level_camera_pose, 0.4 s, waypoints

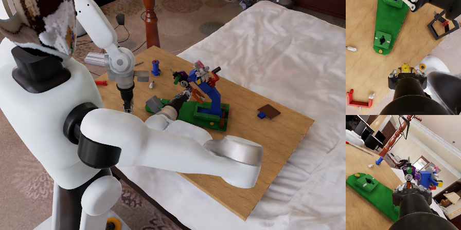R 69 757 937, 42 12 90, 66 -72 -21, 20. L -179 860 858, 0 100 -1, 8 -1 -100, 38. Camera 1003, 0 70 72, 100 0 0
R517689484542512590566428479020 L455715464500600499508499400038

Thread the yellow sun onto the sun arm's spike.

R517689484542512590566428479000 L466695473524597494508492401000
